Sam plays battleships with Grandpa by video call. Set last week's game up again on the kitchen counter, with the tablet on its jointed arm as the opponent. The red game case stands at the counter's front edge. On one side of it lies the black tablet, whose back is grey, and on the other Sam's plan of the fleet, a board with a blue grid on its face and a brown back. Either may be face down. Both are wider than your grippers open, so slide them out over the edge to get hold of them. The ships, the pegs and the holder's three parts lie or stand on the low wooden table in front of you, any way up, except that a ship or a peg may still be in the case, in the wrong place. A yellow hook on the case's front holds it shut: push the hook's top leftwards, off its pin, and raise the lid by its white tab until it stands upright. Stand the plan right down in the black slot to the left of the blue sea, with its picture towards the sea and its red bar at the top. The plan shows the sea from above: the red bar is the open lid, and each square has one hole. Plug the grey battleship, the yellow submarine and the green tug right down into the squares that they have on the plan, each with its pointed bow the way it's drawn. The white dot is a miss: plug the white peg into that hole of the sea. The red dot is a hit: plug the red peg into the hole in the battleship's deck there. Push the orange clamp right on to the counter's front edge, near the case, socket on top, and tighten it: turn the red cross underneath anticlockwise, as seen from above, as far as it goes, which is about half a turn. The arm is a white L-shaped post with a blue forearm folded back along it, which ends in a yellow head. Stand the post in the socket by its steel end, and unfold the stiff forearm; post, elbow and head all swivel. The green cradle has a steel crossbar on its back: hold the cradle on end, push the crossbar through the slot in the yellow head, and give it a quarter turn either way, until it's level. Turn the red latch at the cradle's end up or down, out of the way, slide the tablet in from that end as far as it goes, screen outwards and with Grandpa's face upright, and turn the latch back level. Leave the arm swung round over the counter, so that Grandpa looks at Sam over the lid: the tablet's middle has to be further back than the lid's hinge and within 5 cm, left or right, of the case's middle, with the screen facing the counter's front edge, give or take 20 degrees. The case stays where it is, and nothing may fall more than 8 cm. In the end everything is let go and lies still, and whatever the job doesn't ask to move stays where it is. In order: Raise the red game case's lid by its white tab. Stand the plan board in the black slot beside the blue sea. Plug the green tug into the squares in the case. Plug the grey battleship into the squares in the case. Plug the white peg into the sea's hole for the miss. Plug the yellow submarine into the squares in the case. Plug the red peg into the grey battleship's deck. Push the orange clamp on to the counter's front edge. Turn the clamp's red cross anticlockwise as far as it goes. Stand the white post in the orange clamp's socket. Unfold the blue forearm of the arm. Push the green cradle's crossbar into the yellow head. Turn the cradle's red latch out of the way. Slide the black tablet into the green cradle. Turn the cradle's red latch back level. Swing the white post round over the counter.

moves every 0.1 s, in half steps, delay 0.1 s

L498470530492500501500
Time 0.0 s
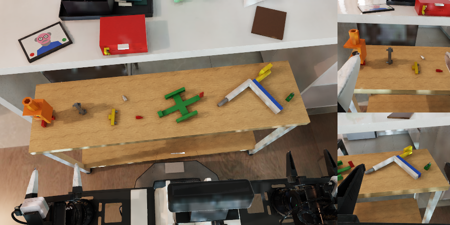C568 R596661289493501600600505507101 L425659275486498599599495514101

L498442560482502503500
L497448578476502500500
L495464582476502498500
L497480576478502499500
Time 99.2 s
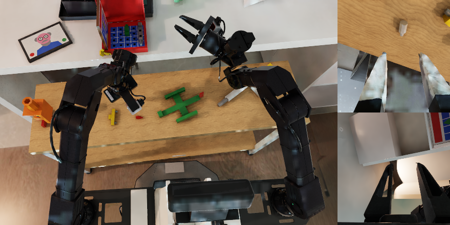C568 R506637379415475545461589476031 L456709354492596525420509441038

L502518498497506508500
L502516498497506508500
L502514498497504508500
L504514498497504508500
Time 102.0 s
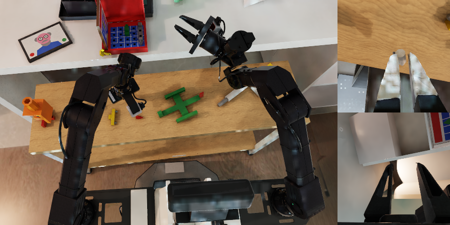C568 R506637379415475545461589476031 L455715356486596523416501445013

L500502498
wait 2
L506482506511490493490
L509466515521482485490
L511452517527478480490
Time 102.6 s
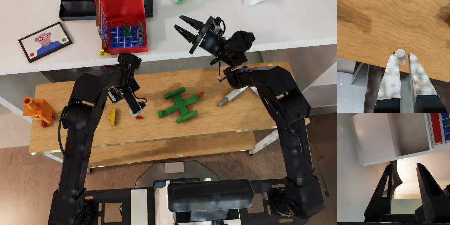C568 R506637379415475545461589476031 L456714356487596525419505442013

L511446519528478478490
L509448517526478478490
L507448516524476478490
L507448515524476478490
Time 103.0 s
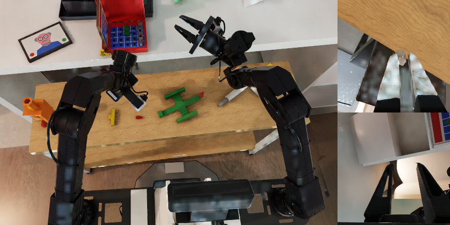C568 R506637379415475545461589476031 L458705360496591540432527432013

L507446516524476476490
L505448514522476475490
L505448514520476475490
L505448514520478475490
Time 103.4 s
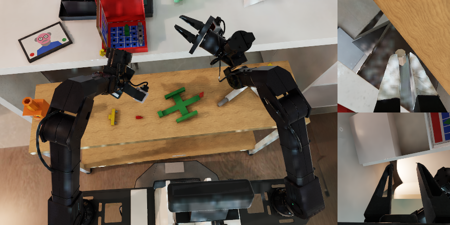C568 R506637379415475545461589476031 L459696363503585553450547427013

L505448516518478473490
L503448516518476471490
L503448516518476473490
L503450514516476473490
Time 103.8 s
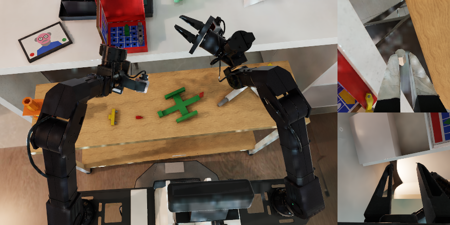C568 R506637379415475545461589476031 L460687366508577564473563427013

L503452514514476471490
L503452516514478471490
L501454516514478471490
L501456518512478471490
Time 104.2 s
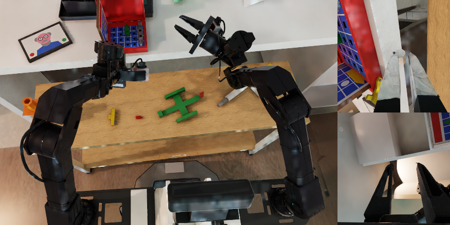C568 R506637379415475545461589476031 L461678369512568572499573431013

L501458516512478471490
L499458518512478469490
L499456518512476469490
L499462518510476469490
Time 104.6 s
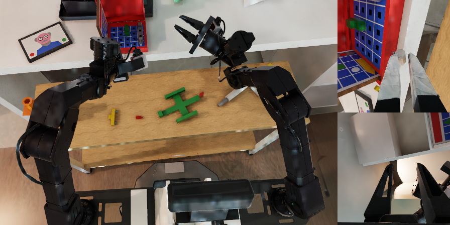C568 R506637379415475545461589476031 L461671372514560579526574438013

L501464520510478471490
L499464522510478471490
L499464522510478469490
L497470520510478469490
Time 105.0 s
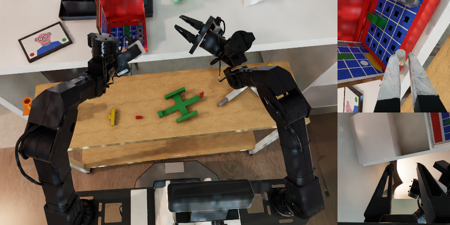C568 R506637379415475545461589476031 L461665376513553584551569449013

L497472522510478469490
L497476522510478471490
L497478522510478471490
L497486522508478468490
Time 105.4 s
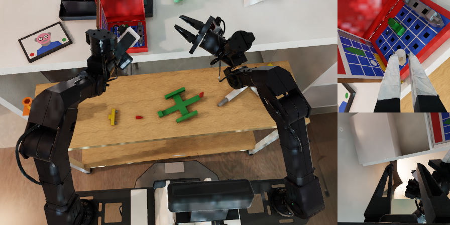C568 R506637379415475545461589476031 L460659379510545589573558463013

L497488522508478468490
L497490522508478470490
L499492520508480470490
L499496520510480469490
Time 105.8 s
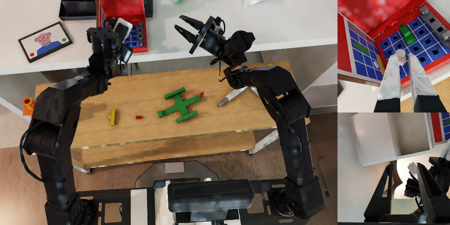C568 R506637379415475545461589476031 L458657383505539592589541478013

L499498520510478469490
L499506518510478471490
L499508518510478471490
L497512516510478471490
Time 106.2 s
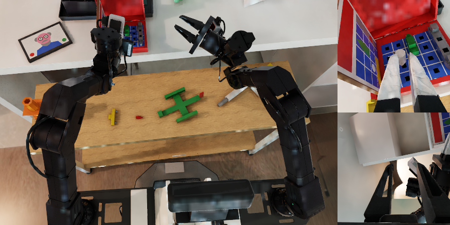C568 R506637379415475545461589476031 L457657387498532595598521496013

L497516516510478471490
L499518510507486480490
L502520506503494492490
L502516502502498496490
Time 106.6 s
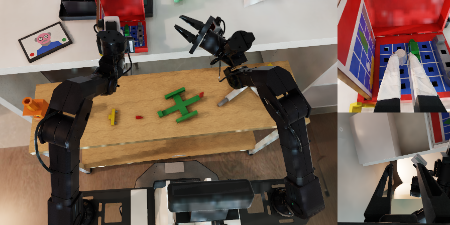C568 R506637379415475545461589476031 L456660389491528596600504508013

L502516500502498496490
L502516500502496494490
L502518500500496494490
L502512500
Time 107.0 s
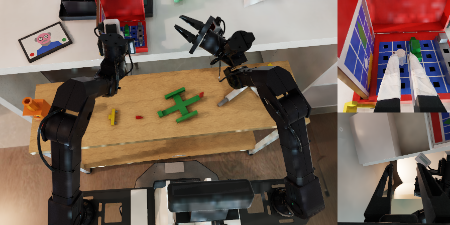C568 R506637379415475545461589476031 L456662390490526596599501510013

L502506500
hold
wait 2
L502498498486500497490
L502500498470500496490
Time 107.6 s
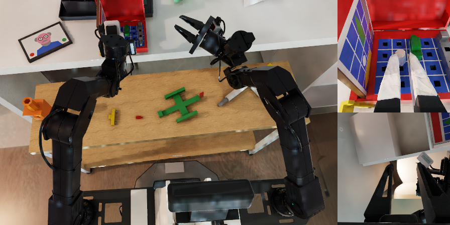C568 R506637379415475545461589476031 L456665390489529595599500511012

L502494500462500495490
L500486500462500495490
L498486502464498496490
L498488504464498496490
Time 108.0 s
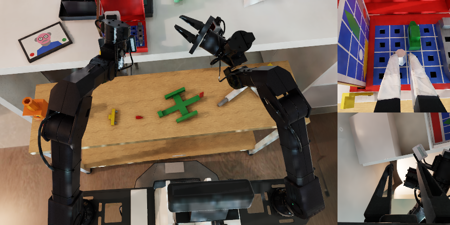C568 R506637379415475545461589476031 L456665389491552585599500511012

L498498502460500495490
L499498508466500496490
L496502504476498498490
L498506500486500499490
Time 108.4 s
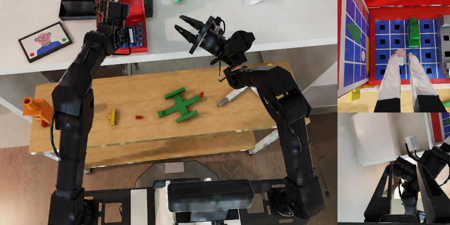C568 R506637379415475545461589476031 L457663389492570571599500511012

L498510500492500499490
L498506502
L498504504
L498502502
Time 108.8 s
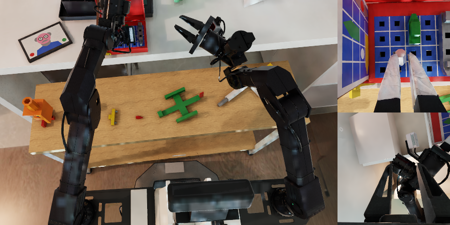C568 R506637379415475545461589476031 L457664389492573568599501511012

hold
hold
hold
hold
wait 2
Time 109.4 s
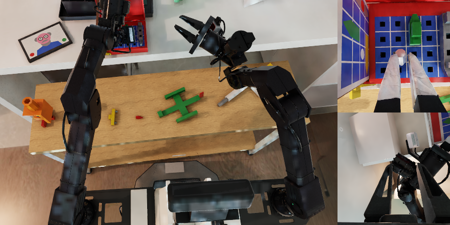C568 R506637379415475545461589476031 L456664389492573568599501511012

hold
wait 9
L500498502512494505490
L498498502523490510490
L498498494529488514490
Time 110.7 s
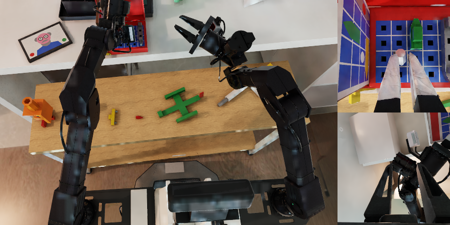C568 R506637379415475545461589476031 L456665390490571570599501513012

L505490490535486514490
L507492488535486514490
L507496488531488514490
L507498492529488512490
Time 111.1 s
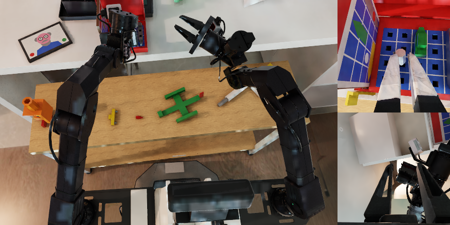C568 R506637379415475545461589476031 L455664390476553581597506524012

L504500496527488512490
L506502496527490514490
L506502496527490514490
L506504496516494507490
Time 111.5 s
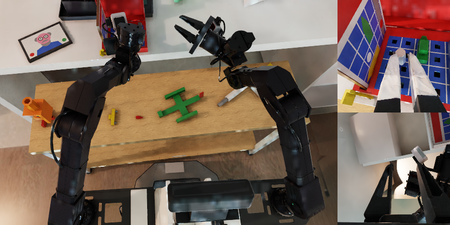C568 R506637379415475545461589476031 L455662390465533588593508534012

L506508496
hold
hold
L502496498
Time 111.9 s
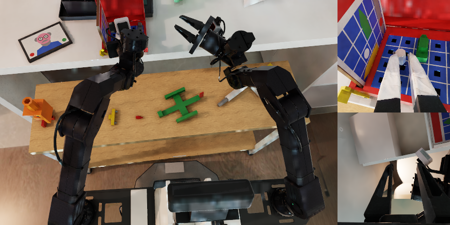C568 R506637379415475545461589476031 L456664390463529588593509536012

L502496498
L502496498
hold
hold
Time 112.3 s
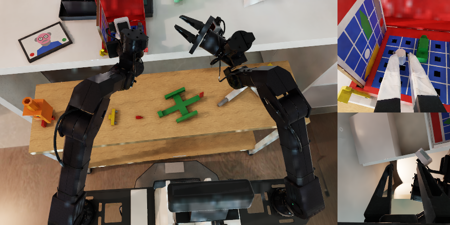C568 R506637379415475545461589476031 L455664390463529588593509536012

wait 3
L502506498
L502512498
L502514498500502500490
L500514498
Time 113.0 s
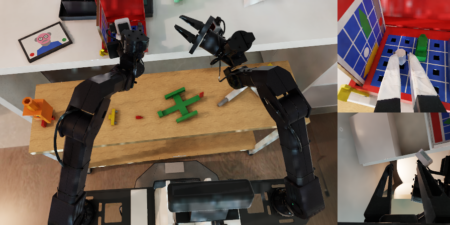C568 R506637379415475545461589476031 L456664389463528588593509536012

L500518498
L500514500
L502508502
L502504502
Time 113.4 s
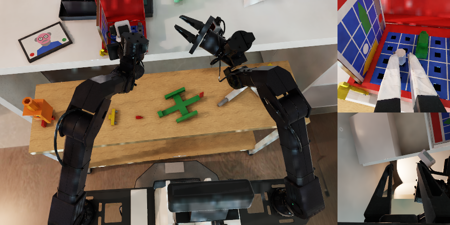C568 R506637379415475545461589476031 L456666389463528589593509536012

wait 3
L500502502
L500502504496502500490
hold
hold
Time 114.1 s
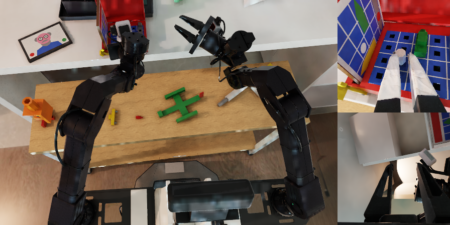C568 R506637379415475545461589476031 L456666389464529589593509535012

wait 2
L500508500
L500512500
L500516500
L500520500
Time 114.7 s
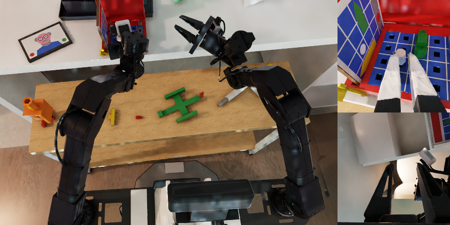C568 R506637379415475545461589476031 L456666390464529589593509535012

L500520500498500500514
L500518500496500500508
L498516500496500502505
L498506500
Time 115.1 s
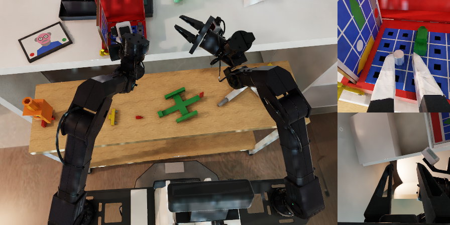C568 R506637379415475545461589476031 L456669390464529589593509535021

hold
hold
hold
L505488484
L512474469
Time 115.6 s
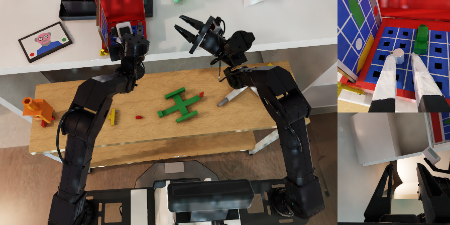C568 R506637379415475545461589476031 L456669390464530588593510535020

L519464459
L521456457
L512472473
L505488488
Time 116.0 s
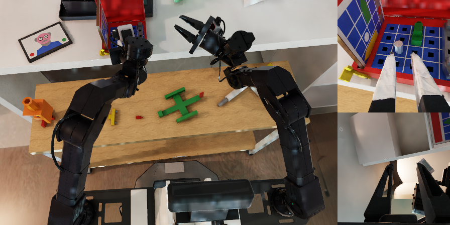C568 R506637379415475545461589476031 L459664383464530588593510535020

L500496498
hold
hold
hold
L492506471491494487523
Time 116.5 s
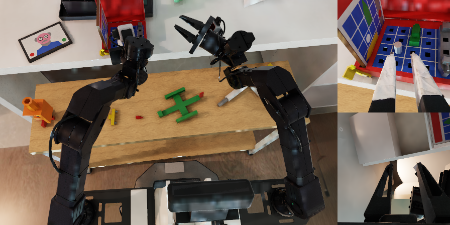C568 R506637379415475545461589476031 L460662382464529589593509535020

L486510443484490475523
L479508430480490471514
L476502434482490471500
L472514440480488473500
